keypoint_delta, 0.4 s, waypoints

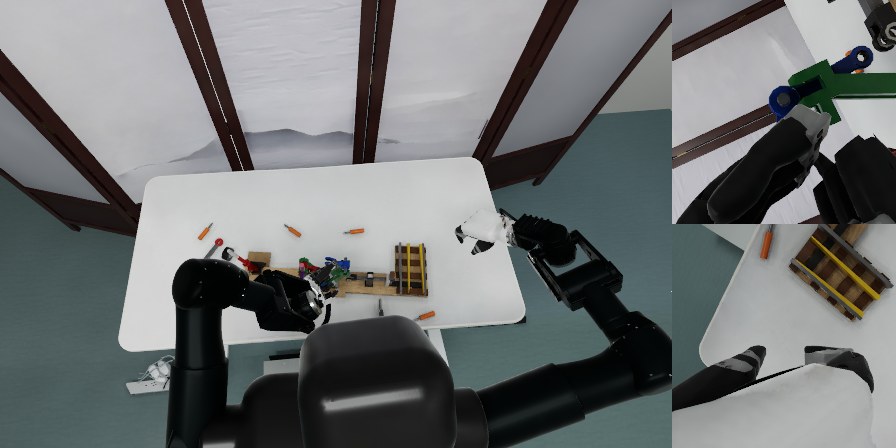R 332 924 422, -10 98 -19, -58 10 81, 32, tips -18 138 186, -13 183 189, -25 143 149, -46 148 144, -68 151 138. L -9 983 406, 42 9 90, -41 91 10, 13, tips 45 123 189, 46 178 195, 49 130 149, 69 135 140, 89 138 130. Camera 1143, 0 88 47, 100 0 0

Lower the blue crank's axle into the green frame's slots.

R500500500504499494496501505t500500500i500499500m500500500 L500505500506488499495512502t500500500i500500500
